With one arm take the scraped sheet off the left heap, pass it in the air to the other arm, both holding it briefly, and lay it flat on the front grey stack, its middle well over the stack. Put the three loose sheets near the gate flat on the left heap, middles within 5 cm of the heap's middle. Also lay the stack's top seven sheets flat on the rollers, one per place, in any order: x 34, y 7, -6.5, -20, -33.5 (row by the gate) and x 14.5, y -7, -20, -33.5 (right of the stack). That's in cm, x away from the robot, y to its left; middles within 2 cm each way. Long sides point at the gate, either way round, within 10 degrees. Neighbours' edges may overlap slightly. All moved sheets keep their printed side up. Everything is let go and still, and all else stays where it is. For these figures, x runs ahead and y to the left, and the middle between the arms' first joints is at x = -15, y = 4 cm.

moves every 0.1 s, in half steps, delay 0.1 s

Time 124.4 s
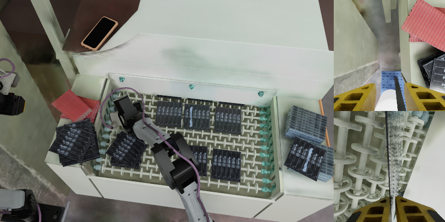C559 R468757407497572569478432570004 L377699377506589544599501485029

R478440497511490511500
R476438498511490511500
R476438498511490511497
R478442499511492511497
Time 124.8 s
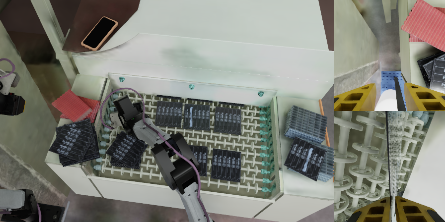C559 R468756406495572569477432570004 L377699377506589544599501485029

R480448501511494509497
R488462505508496507498
R495476508506500506498
R499484510506502506498
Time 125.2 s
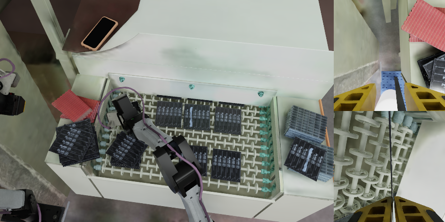C559 R465751405491571570476430567002 L377699377506589544599501485029

R499488510506502504498
R501488510506502504498
R501488508504502504498
R500490506
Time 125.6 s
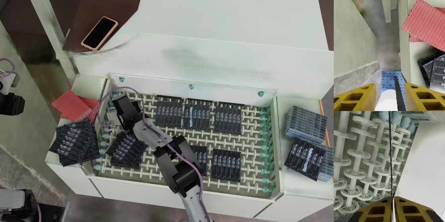C559 R465750406490570571477429566002 L377699377506589544599501485029

R500492506
R500496504
R500496504
R500496504
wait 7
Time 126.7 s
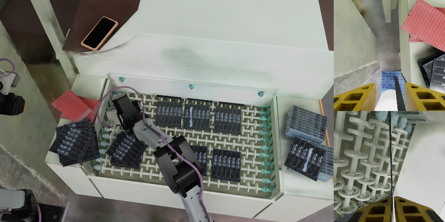C559 R464749406489569572478428566002 L377699377506589544599501485029

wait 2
R502504498
R502504498
R509482485492498493507
R516458473485496487500
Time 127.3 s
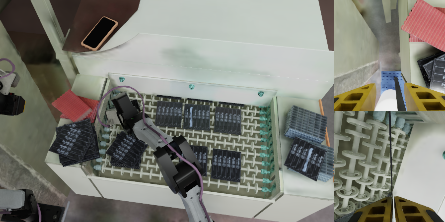C559 R464749406489569572478428566002 L377699377506589544599501485029

R522410467481496485500
R526372462481494485500
R522348461485496487500
R517350457489498487500
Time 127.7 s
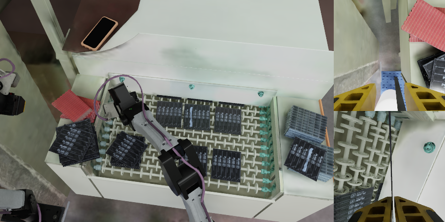C559 R465732405491571570476431568002 L377699377506589544599501485029

R478370441502496494500
R441390430512496499500
R398434402516492503500
R371456388521490509500
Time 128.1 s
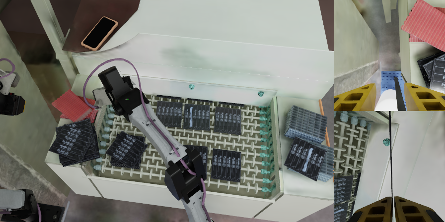C559 R459705400487565575477424562002 L377699377506589544599501485029

R372488382519488511500
R376510384517490513500
R395542400513490509500
R410566416508492507500
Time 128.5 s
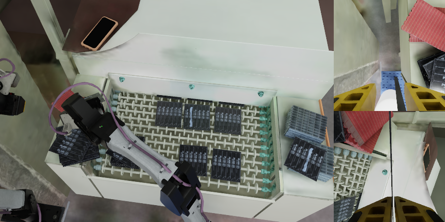C559 R433703376474558577474419552003 L377699377506589544599501485029

R438576438504494502500
R457568453502494498500
R476554475
R489554489502500498500
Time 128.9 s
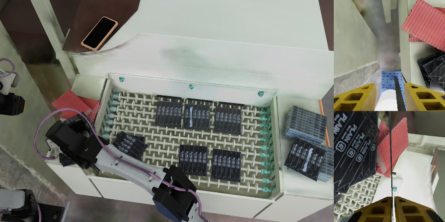C559 R425714365469558575470419550003 L377699377506589544599501485029

R505562490498502494500
R513560483496502494500
R515560479494502492514
R516558473494500492505
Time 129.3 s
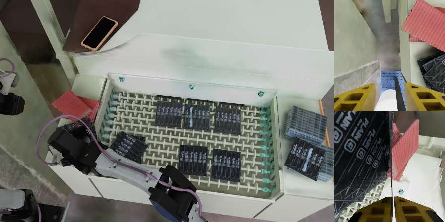C559 R426721365471560575470420552005 L377699377506589544599501485029

R514560475493498488500
R513552477493498488500
R509534483496498492500
R507528488498500494500
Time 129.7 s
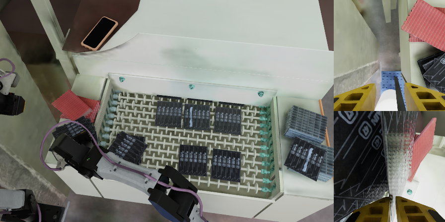C559 R428727362473563573466423554005 L377699377506589544599501485029

R515526481497500492519
R521522477497502492519
R527518452493492488510
R532518430491484485500
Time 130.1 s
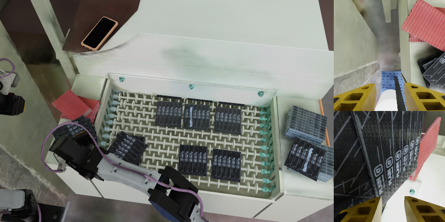C559 R429728360473564572466424555024 L377699377506589544599501485029

R528500434487458483500
R521484449483436483500
R539510481485426487500
R564548504489424489500
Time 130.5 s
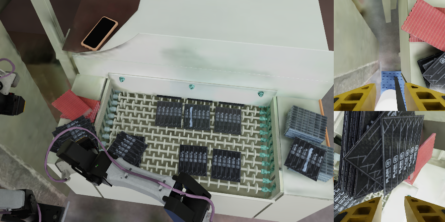C559 R432721353459567562455426549024 L377699377506589544599501485029

R595610506485422481540
R598642500481420479540
R590642494481428479540
R588630492485440481526
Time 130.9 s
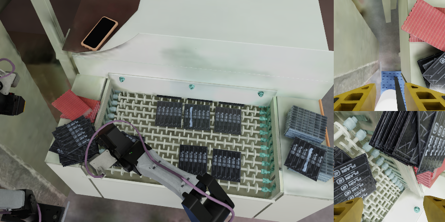C559 R451735358452575546438434543068 L377699377506589544599501485029

R578604493485466485515
R576592497483492485500
R548568491485498489500
R525552486487496491500
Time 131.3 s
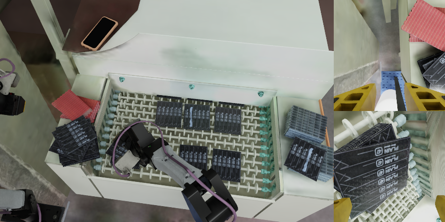C559 R465748361454581536430441541088 L377699377506589544599501485029

R509542479490492493500
R507542480490492493500
R507542478490492495500
R507542480490492495500
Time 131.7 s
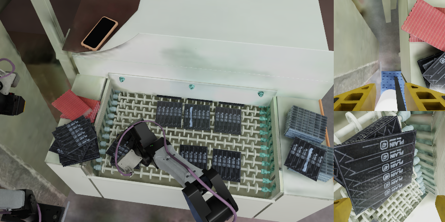C559 R466749362454581536430442541088 L377699377506589544599501485029

R507538480490494495500
R503528486492496495500
R501516492496498496500
R502506496
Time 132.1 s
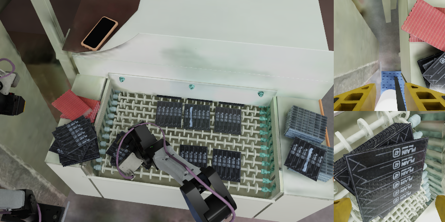C559 R467753360455583533428445541088 L377699377506589544599501485029

R504504496
R504504496
R504504496
R502500498
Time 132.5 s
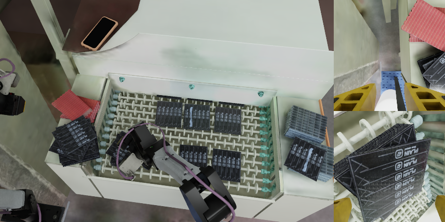C559 R467753359455583532427445541088 L377699377506589544599501485029

hold
hold
hold
hold
hold
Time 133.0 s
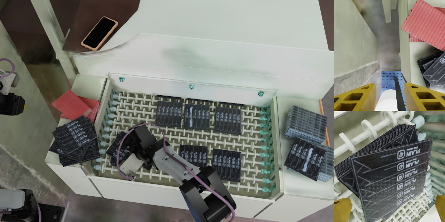C559 R467754359456584531427446542088 L377699377506589544599501485029

R508524503497502492500
R514548507495502484500
R520572507491502479500
R522580507490502477500
R514560507493502482500
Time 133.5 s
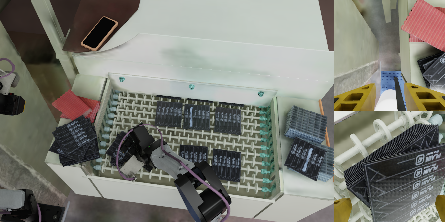C559 R469763358463589526423455545088 L377699377506589544599501485029

R504540508497500488500
R502518506
R508516499502498496500
R531516484500496494500
